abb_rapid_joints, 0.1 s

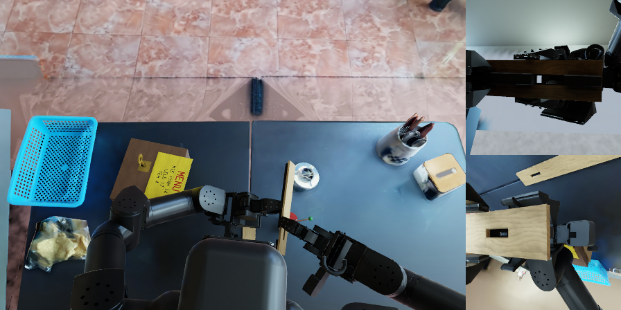R joints -55 -95 105 -143 57 3 -3, 283 -144 240, 50 75 -44, -2 52 85, 43. L joints -47 19 -99 -65 -53 -25 69, 338 -123 229, -5 -86 51, 3 -51 -86, 13. Camera 40 -1 1257, 40 2 -92, 8 -100 1
T_ROB_R: MoveAbsJ [-54.9,-94.5,105.1,-143.2,56.9,3.3,-2.8], vmax, fine, tool0;
T_ROB_R: g_MoveTo 43.4;
T_ROB_L: MoveAbsJ [-47.1,18.9,-98.6,-64.9,-53.4,-25.3,69.2], vmax, fine, tool0;
T_ROB_L: g_MoveTo 13.2;

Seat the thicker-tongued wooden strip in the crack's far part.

T_ROB_R: g_MoveTo 0.0;
T_ROB_L: g_MoveTo 33.4;
